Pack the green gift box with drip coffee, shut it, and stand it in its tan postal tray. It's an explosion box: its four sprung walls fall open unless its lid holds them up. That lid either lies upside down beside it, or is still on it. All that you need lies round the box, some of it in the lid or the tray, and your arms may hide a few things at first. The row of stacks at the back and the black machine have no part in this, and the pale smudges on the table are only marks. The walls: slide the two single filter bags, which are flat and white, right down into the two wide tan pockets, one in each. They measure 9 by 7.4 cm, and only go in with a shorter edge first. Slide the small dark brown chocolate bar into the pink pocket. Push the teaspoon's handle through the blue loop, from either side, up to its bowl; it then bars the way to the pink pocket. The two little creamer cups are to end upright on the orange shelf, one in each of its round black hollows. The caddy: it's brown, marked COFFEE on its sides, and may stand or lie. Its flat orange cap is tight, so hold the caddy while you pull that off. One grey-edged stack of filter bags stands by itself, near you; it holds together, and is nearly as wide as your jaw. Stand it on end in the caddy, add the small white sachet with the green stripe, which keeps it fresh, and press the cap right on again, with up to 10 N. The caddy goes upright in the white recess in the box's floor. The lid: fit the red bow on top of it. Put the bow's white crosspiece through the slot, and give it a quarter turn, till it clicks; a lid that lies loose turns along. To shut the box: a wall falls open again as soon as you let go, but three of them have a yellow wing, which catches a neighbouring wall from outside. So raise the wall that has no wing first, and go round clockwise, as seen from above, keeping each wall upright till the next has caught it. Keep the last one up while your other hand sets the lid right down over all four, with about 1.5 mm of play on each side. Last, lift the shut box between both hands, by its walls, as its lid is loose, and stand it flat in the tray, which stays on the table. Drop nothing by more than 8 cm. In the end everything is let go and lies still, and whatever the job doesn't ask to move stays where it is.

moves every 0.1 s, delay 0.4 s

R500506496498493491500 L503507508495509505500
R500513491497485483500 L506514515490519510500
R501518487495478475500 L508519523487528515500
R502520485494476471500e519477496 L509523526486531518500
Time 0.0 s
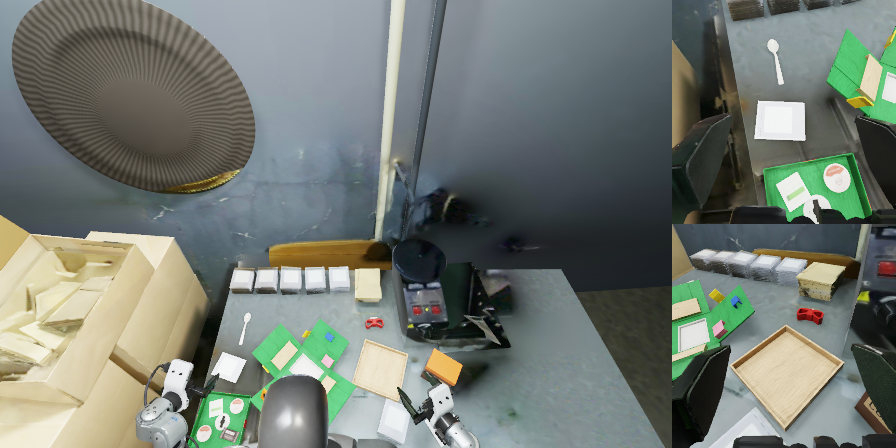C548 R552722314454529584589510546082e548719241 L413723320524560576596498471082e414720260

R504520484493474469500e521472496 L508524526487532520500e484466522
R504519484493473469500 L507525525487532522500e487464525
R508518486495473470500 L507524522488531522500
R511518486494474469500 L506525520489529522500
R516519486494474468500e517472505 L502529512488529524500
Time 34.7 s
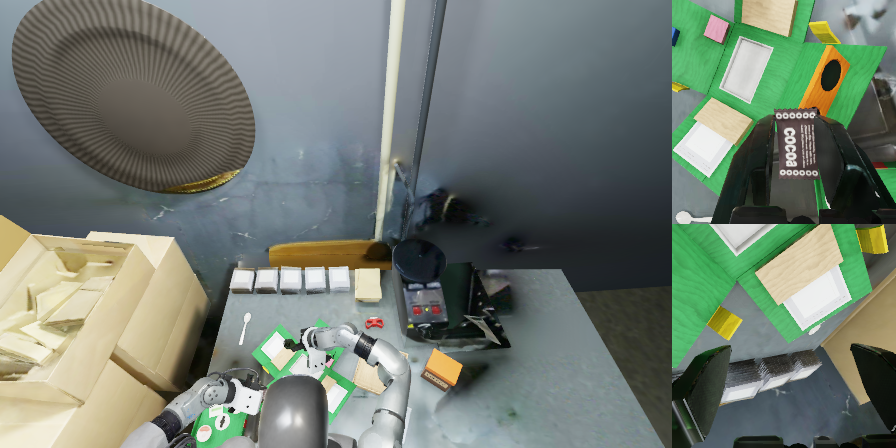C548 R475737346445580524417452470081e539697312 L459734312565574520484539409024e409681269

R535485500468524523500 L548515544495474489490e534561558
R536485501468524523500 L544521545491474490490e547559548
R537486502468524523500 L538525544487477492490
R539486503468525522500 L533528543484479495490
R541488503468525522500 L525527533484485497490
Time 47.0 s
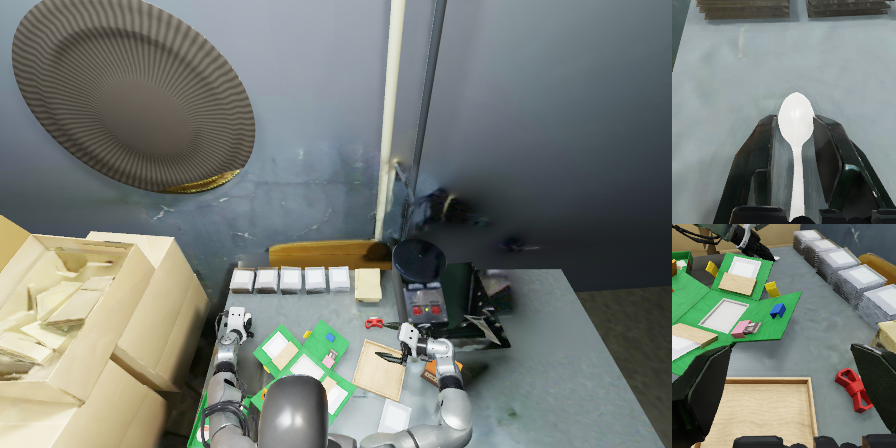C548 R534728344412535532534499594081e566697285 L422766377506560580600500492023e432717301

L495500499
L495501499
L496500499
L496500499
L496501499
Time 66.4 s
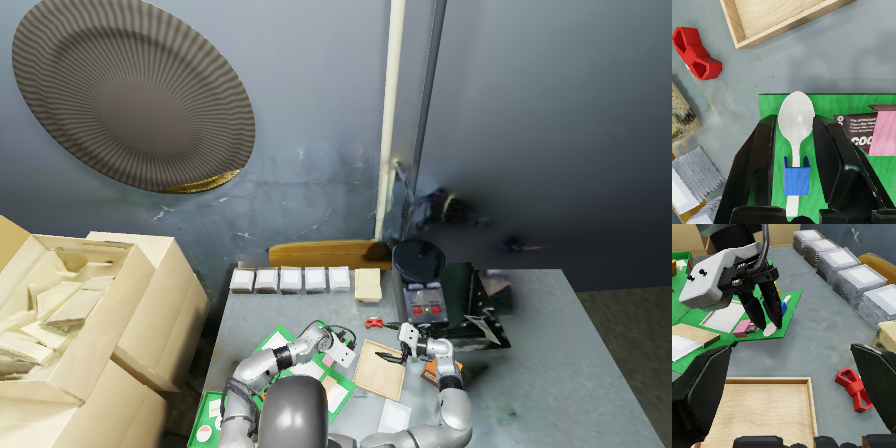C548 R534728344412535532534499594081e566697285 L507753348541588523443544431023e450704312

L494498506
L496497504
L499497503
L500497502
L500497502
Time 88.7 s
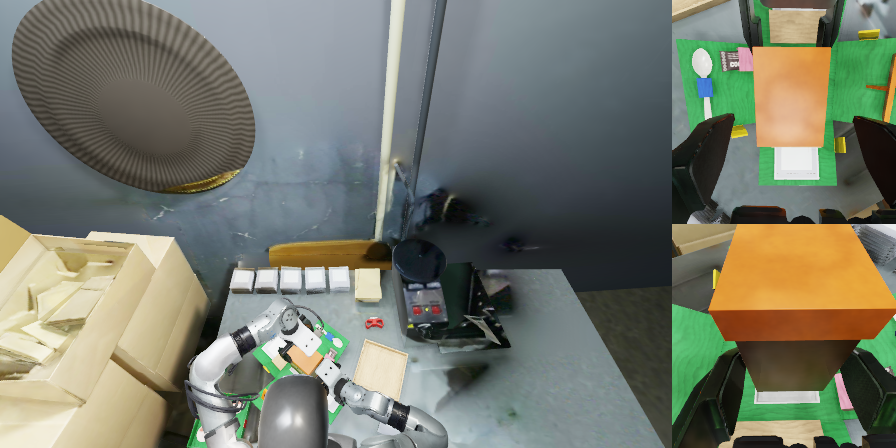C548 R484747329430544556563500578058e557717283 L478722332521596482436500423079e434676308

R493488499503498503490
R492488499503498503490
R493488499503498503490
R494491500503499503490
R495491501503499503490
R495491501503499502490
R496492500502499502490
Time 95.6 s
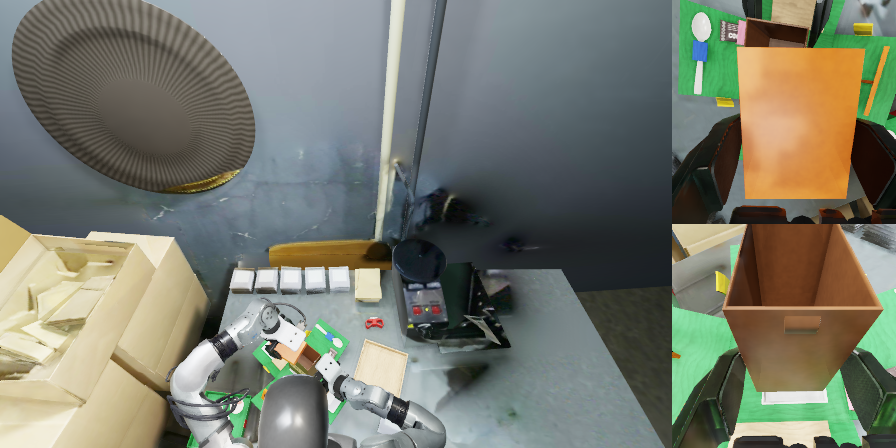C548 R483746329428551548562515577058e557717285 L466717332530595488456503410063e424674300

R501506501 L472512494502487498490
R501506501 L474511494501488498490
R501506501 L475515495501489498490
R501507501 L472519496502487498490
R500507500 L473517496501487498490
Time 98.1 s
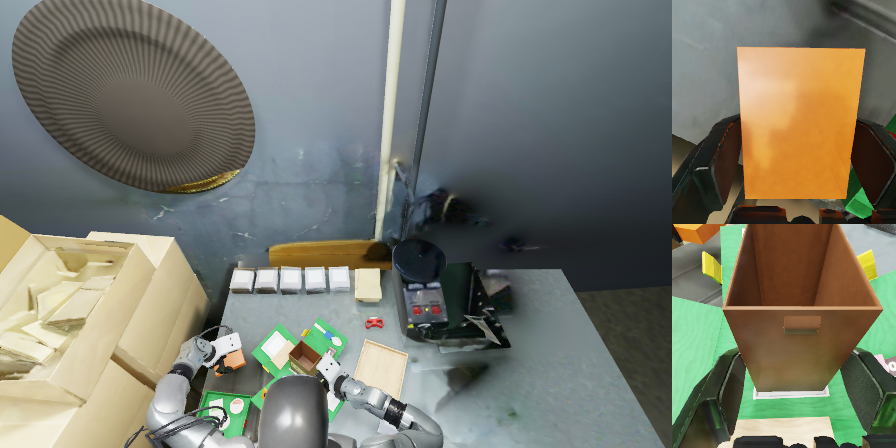C548 R483752330428547551561509578058e555719283 L419757336529595513542500409063e412688290

R501505496505500498490 L498502497
R502504495e500503491 L498502497
R502503495e500503493 L498502497
R502503497 L498501497
R501503498 L498501498
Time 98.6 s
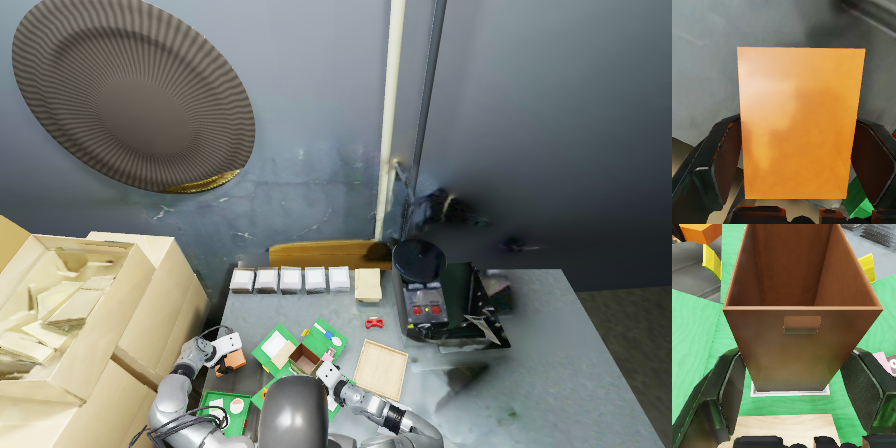C548 R483754329428542555562502579058e555721281 L419758337528595514543501410063e413690291

R501503498 L498501498
R501503498 L498501498
R501503498 L498501497
R501503498 L498501498
R501503498 L498501498
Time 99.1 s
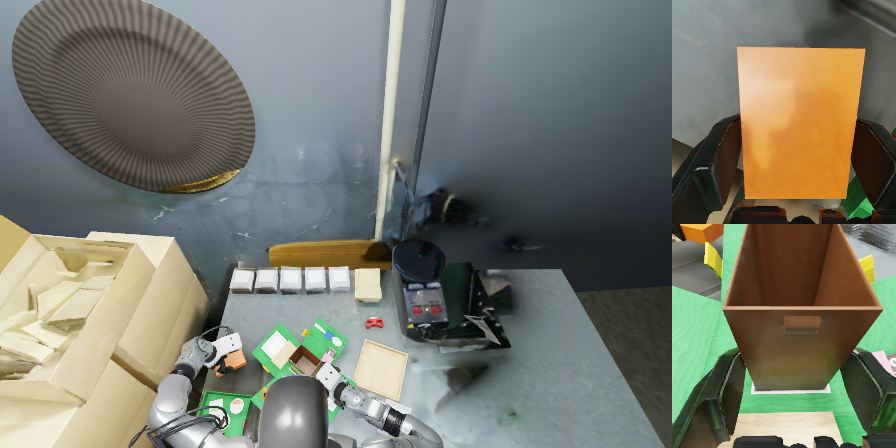C548 R484754329428542556562501579058e555721279 L419758337528595514543501410063e413690290

R501503498 L498501498
R501502498 L498501498
R501502498 L498501498
R501502499 L498501498
R501502499 L498501498
R501502499 L498501498
R501502499499500500525 L496508495498500501490
R501502499499500500525 L495515493497499502490
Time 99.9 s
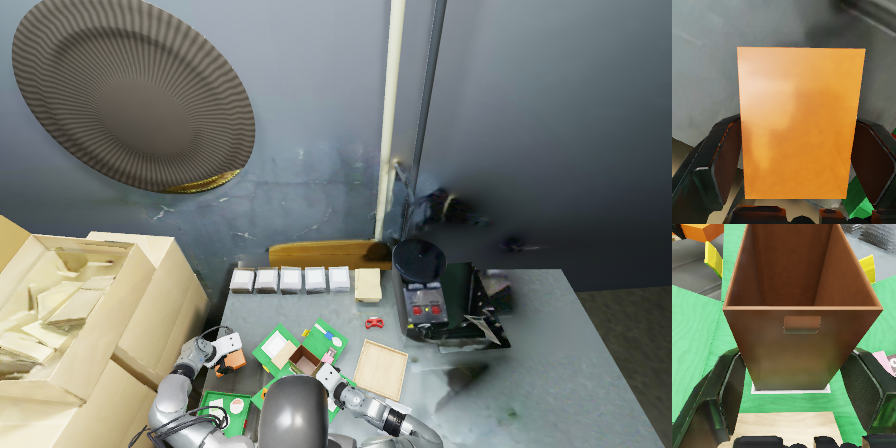C548 R484754328429542556562500579058e555721279 L419758337528595514543501410063e413690291

R501501500500500500521 L496512495
R499497502501500501505 L497506497
R505484497 L497508497
R511472492 L498512497
R513469492502496502500 L497515497
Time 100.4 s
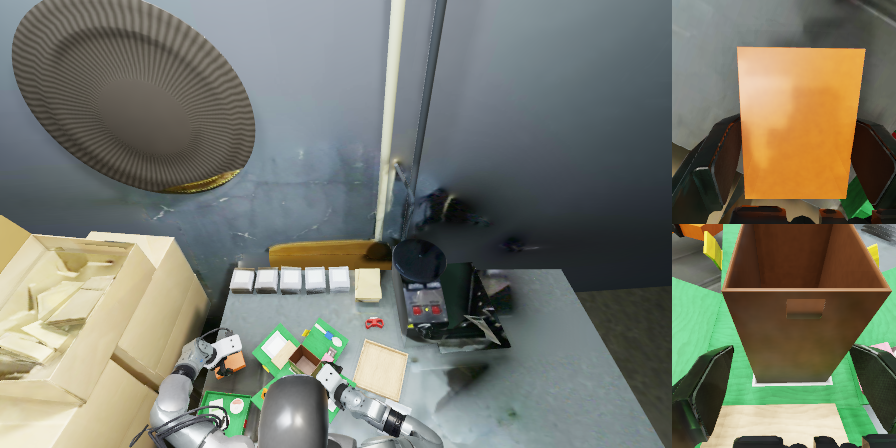C548 R484755328429544555562501579081e556721278 L418761336527596512543499410063e413692291

R510475496503491501500 L498515498
R512481499505485499500 L498510499
R514483499505482498500 L498504499
R521481498505476496500 L498501498
R527480497505472494500 L499502498
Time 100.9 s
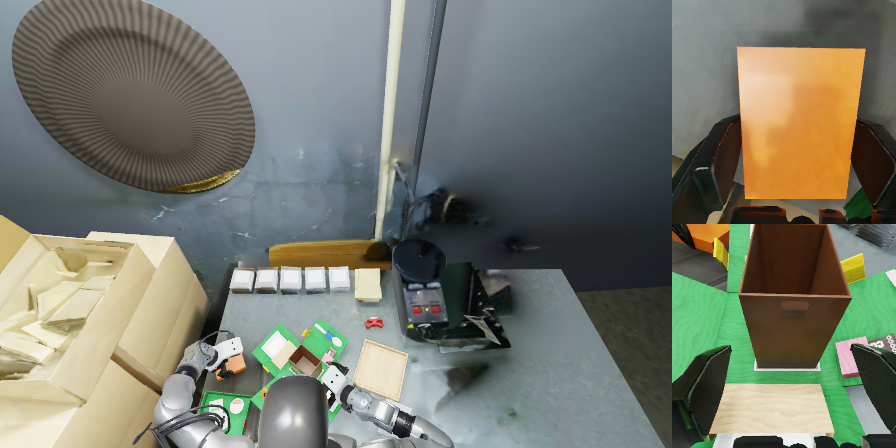C548 R490749325428546552558498581081e561714277 L418766335526596511543499410063e413694292

R534477494505468492500 L499502498500500500519
R538475491504465491500 L499501498500500500519
R544476488502463490500 L499501497500500500515
R548477485501462489500e501485503 L499502496
R552482483502461488500e499495504 L498487497
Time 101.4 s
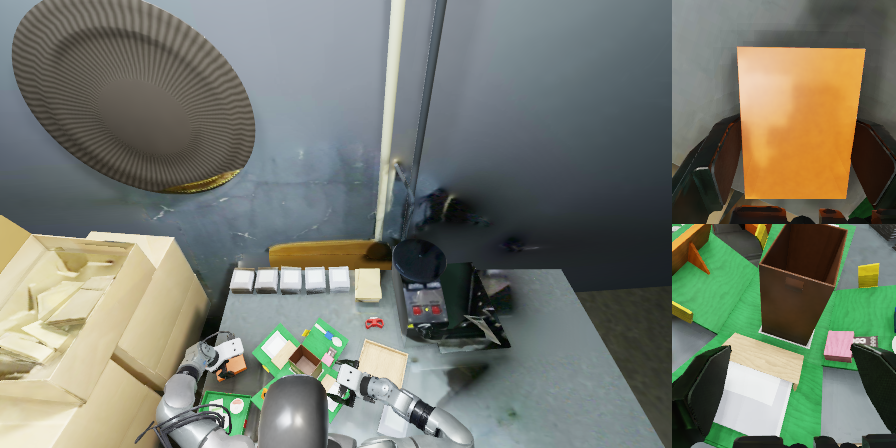C548 R501744320419553523523493597081e567700278 L418766336526596512543500410066e414695292

R555485483503460488500 L498473497
R550493486504463489500 L496474494499505501500
R544498488505468491500 L495486488498512502500
R538506489506472491500 L493491486499519503500
R536509488505474492500 L492489486501523503500
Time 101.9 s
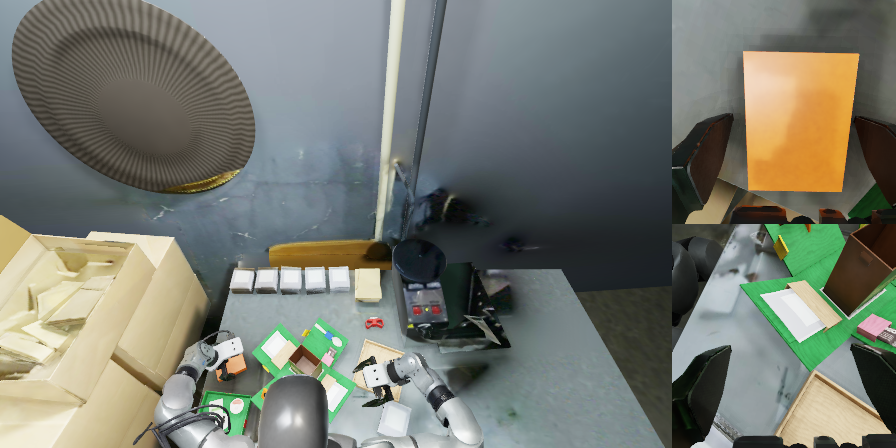C548 R521737310430567474462497593081e568691280 L418761337527595515544502410081e413693291

R534518486506474492500 L492486483501527503494
R537522487509472490500 L492484480501531504494
R531522492510476491500 L494483477500535505500
R523517499512480494500 L496484474500538505500
R514517501509488496500 L498486471500540505491
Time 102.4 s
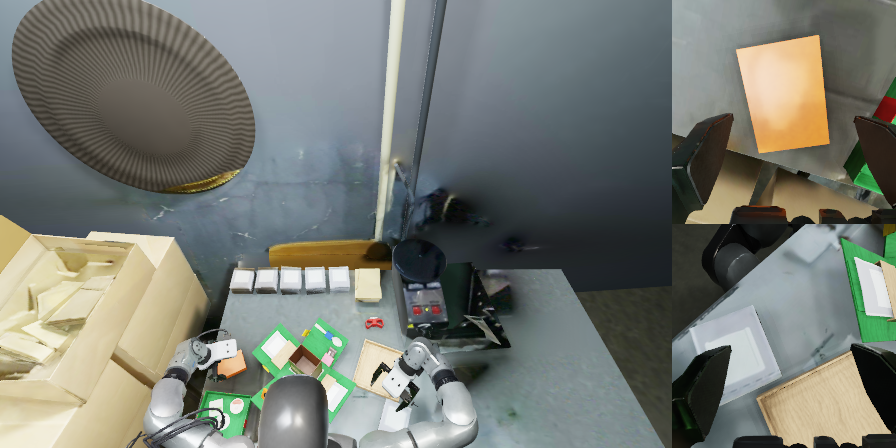C548 R537739305458578454424498565081e566688286 L415754332527596508518503402079e411688287

R508519500507492498500e498502504 L499488469500542505491
R503513503504497499500e498499505 L501492469500544506486e496499486
R504505502 L502497469501544506490e497500487
R503500501 L502503472503544506485
R501498503 L503506475505544506489
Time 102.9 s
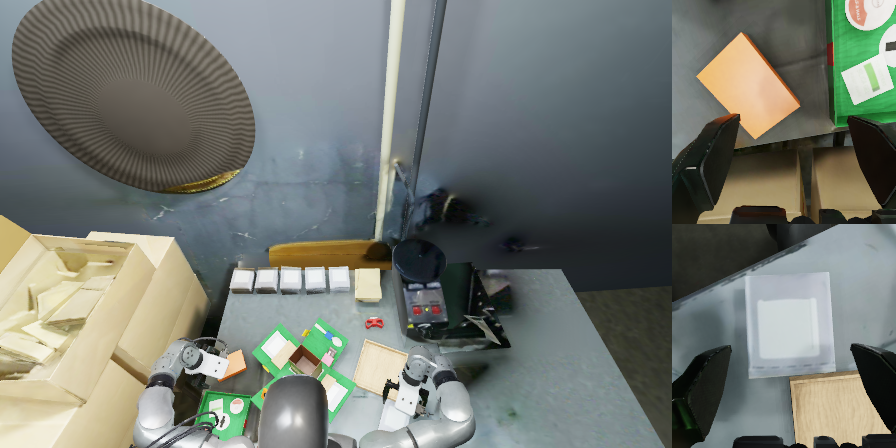C548 R545749301479586454409499541081e565690287 L413747322521598497463505407067e409685282

R501497504 L502514473503538507495
R501497504 L501518475502533507500
R501497505 L501519481502525505500
R502497505 L499517485502520505500
R502497505 L498519489502513504500
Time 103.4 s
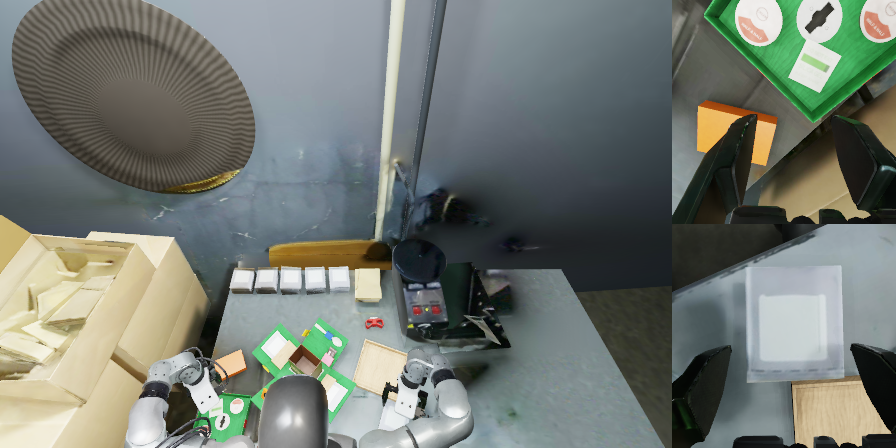C548 R546751300481587454408501540081e565690288 L413748310507600494415503448048e408684277

R501497504 L498521492501509503500
R501497505 L499516494500505501500
R501497504 L499509494
R501497505 L499504494
R501497505 L499504493
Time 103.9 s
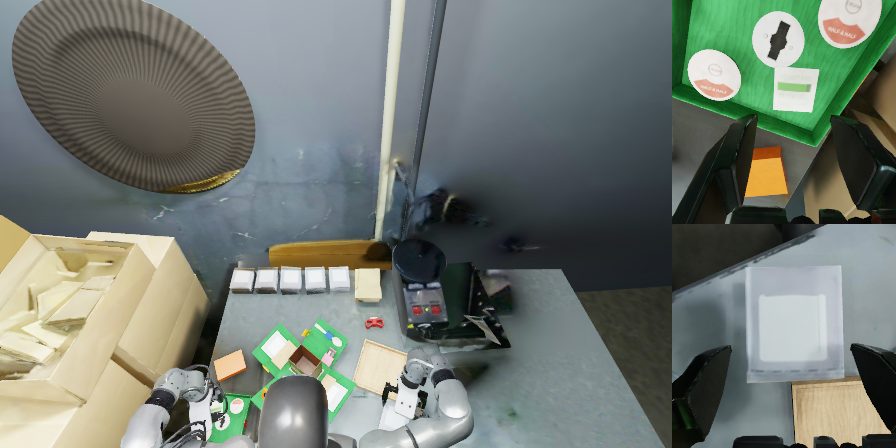C548 R546751300481587454408501540081e565690288 L413755305500600497404499474048e408684274

R502497505 L499503493
R501497505 L500503493
R501497504 L500503493
R501497504 L499503494
R501497504 L499503494
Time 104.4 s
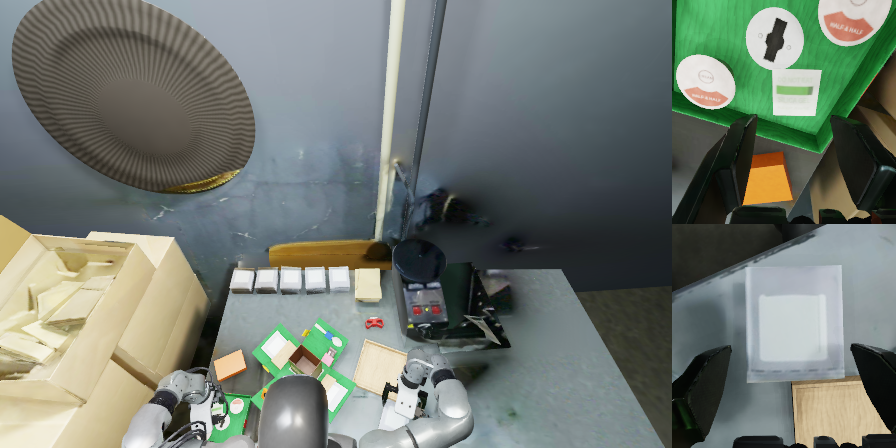C548 R546752300481587454408501540081e565691289 L413757306500600499403499476048e408684274

R502497505 L499503494
R501497505 L500503493497500500500
R501497504 L500503493
R501497504 L500503493
R499502505503500502500 L499503493
R498508505503499503500 L500503493
R498512503503499502500 L500503493
R499513502 L500503493
R500512502 L500503494
R500510503 L500503494
R501507503 L500502495
R501503503 L500502495
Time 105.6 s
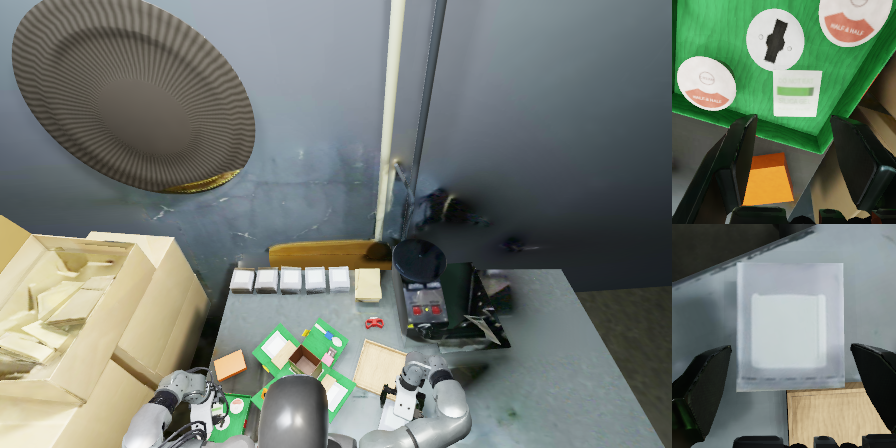C548 R545756299480587454408499538081e565693289 L414757305500600499403499476048e408684274

R501503503 L500502495
R500504503 L500502495
R500505503 L500502495
R501505503 L500502495
R501504503 L499501497
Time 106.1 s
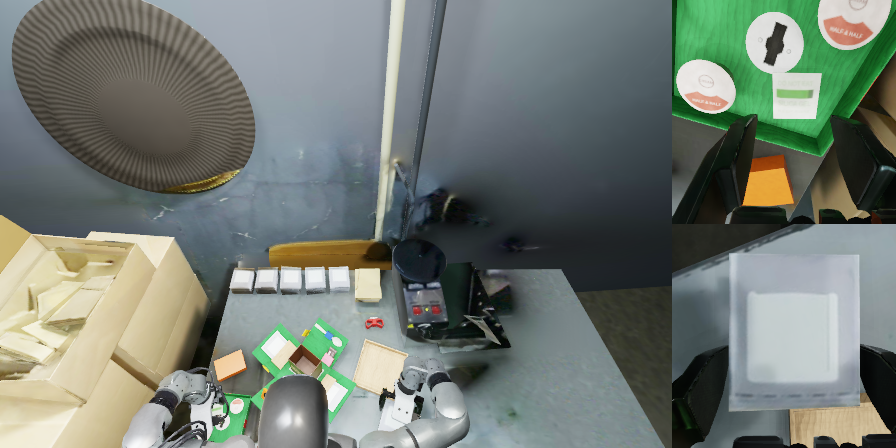C548 R545760298480587455408499538081e564696289 L414757305500600498403499476048e408684274

R501501503
R501499504
R501498503500501501460
R501498503500501501460
R501498503500501501460
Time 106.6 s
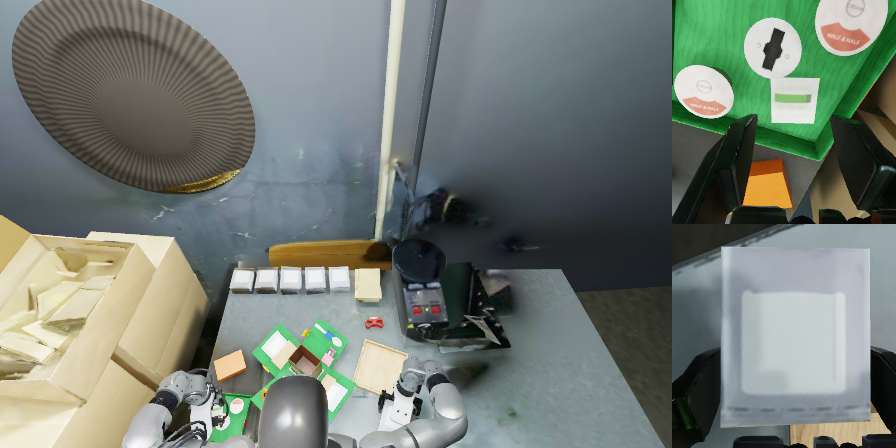C548 R544763298480587455407499538081e564697289 L413758304500600497403499476048e408684274

R500498504501501501460
R500497504501501501460
R500498504501501500460
R500498503501501500460
R500498504
